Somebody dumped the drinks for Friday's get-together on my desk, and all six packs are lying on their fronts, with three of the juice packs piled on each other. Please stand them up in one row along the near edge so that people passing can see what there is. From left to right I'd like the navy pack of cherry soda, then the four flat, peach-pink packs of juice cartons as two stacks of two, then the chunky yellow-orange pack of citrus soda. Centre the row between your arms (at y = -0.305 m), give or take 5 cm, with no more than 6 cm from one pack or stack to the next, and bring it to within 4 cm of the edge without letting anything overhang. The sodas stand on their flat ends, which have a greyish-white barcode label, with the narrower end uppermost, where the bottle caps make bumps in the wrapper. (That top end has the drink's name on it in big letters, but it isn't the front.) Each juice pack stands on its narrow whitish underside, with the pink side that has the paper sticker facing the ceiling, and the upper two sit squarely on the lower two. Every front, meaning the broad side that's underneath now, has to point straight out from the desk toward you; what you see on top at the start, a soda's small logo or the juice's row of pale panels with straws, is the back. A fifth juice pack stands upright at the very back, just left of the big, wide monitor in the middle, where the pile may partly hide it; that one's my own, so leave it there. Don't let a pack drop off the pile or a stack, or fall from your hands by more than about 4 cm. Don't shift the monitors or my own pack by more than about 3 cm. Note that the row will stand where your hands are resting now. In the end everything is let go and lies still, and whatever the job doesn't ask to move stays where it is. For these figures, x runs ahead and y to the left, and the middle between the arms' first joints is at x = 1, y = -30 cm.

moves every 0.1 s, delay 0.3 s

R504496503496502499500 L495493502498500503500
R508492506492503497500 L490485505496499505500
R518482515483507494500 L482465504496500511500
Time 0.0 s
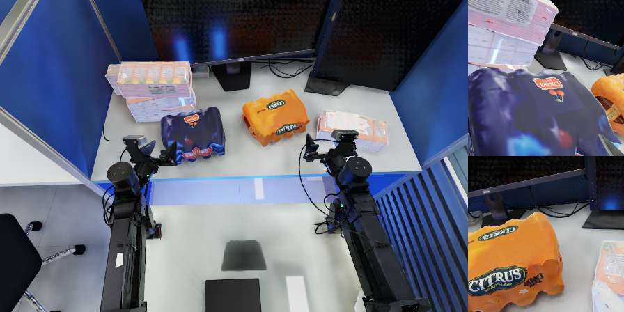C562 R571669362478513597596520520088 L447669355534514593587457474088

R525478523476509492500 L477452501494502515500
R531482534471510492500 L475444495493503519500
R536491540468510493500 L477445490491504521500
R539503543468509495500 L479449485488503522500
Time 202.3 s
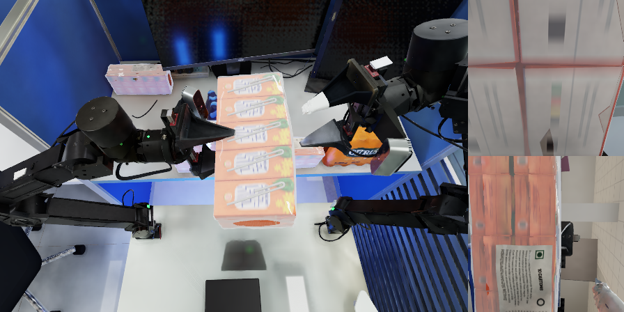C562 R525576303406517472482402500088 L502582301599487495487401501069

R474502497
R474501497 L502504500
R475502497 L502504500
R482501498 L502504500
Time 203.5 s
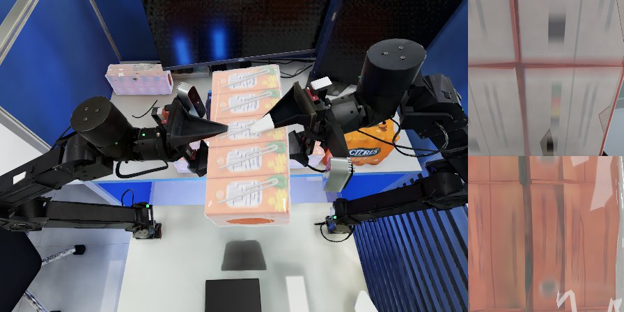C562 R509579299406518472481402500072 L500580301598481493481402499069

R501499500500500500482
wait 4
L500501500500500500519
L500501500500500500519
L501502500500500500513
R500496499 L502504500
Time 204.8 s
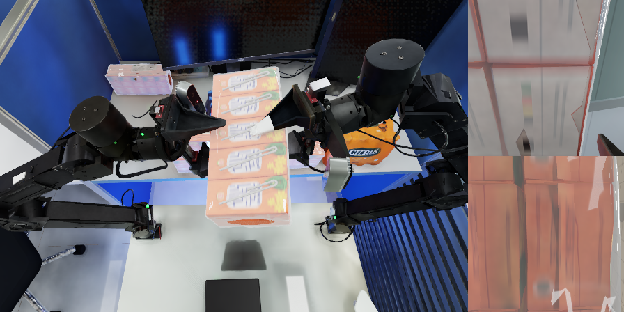C562 R509580299406520473480402499069 L500579301598479493479402499088

R500496499 L502507500
R500496499 L502509500
R500496499 L502511500
R500496499 L502512500500500503500
R500496499 L502512499499501504500
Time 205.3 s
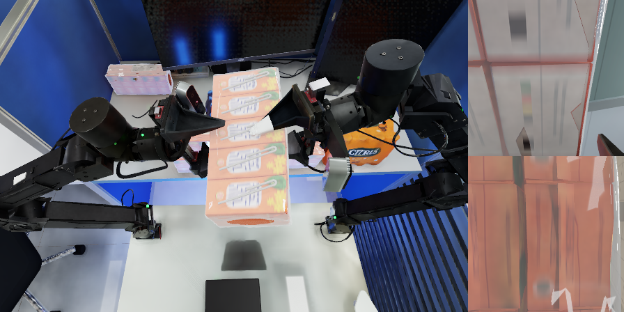C562 R509580299406520473480402500069 L500579301597478493478402499088

R501495499 L503512500499501504500
R501495499 L504512500499501504500
R501496499 L504512500499500505500
R501496499 L504512500499500505500
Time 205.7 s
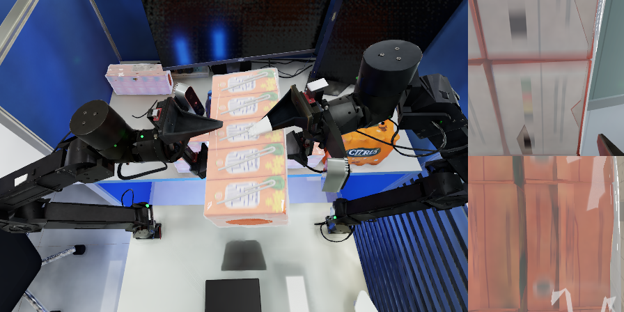C562 R508581299406520473479402500069 L499579301597476493476403498088

R501496499 L504512500499500505500
R501497499 L504512501499500505500
R501497499 L504511501499500505500
R501497499 L504511500499500505500
R501496499 L504510500499500505500
R501495500 L504508501499500504500
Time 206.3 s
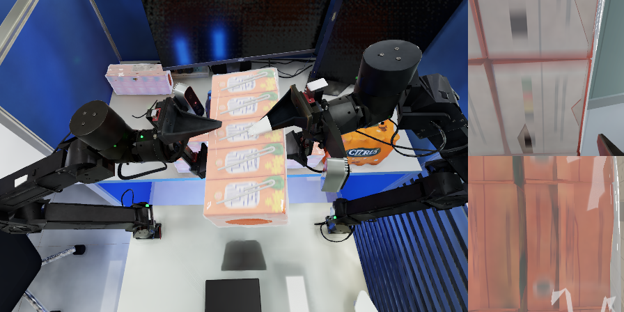C562 R508581299406520473479402500069 L499579301597476493476403498088

R501494500501499503490 L503507501
R501494499501499503490 L503506500
R500494499501499503490 L503506499
R500494499501500503490 L502505499
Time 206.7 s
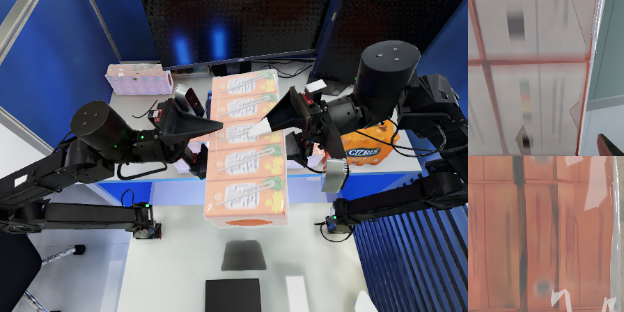C562 R508582299406521473478402501069 L499580301597478493477403499088

R500495499501500503490 L502505500
R500495500501500503490 L502504501
R500495501 L502504500
R499495501 L502504500
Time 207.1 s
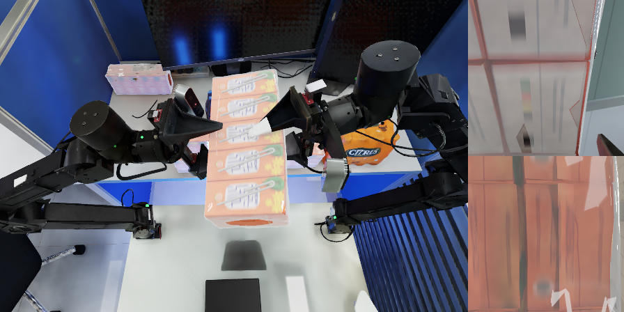C562 R509582299406521472478402500069 L499580301597478493478403499088

R499496501 L502505500
R500497501 L502504500
L502503500
L501502500
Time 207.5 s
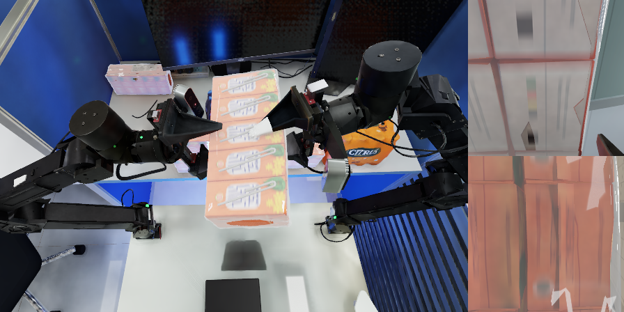C562 R509581299406520472479402500069 L499580301597478493478402499088

hold
hold
hold
hold
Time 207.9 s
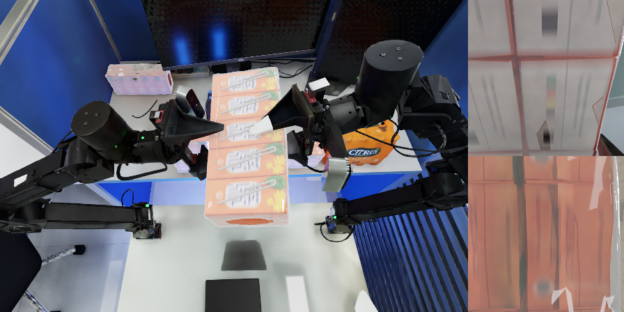C562 R509580299406519473480402500069 L499581301598479493479402499088

L495501500
L491502501
L481505502
L473507502
R503506504498502497490 L475512509501498503500
R506512508496503494490 L482518517501495505500
R513528517490509486490 L492528532502489510500
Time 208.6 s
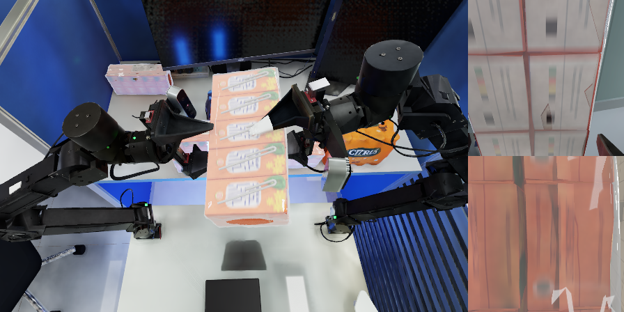C562 R509580299406519473481402500069 L494582302598479495479402499088

R518542522484513480490 L497533543504485513500
R522555525480517476490 L494537551507481515500
R523560525478519475490 L488539553509479516500
R524560523478521476490 L478538551510479517500
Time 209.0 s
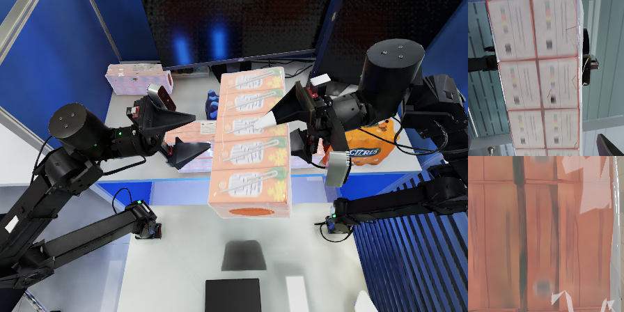C562 R512584304405524478474404508069 L487590313599487509487401494088

R525559522479522477490 L470536549510478518500
R528559519479523477490 L462534544509478519500
R530560517479523476490 L457533540508478520500
R533560513478523475490 L450530533506477522500
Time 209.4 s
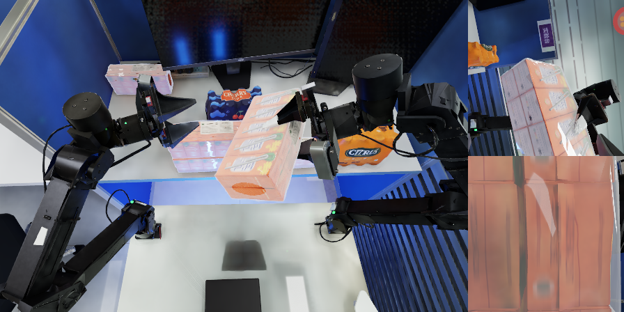C562 R520604315411546496456419538069 L480604334592505539512402486088

R535560510478523475490 L446528527504477523500
R537557507477523474490 L442526517501476524500
R539555505475523474490 L438525511498475524500
R539550503474523474490 L438522501496475524500
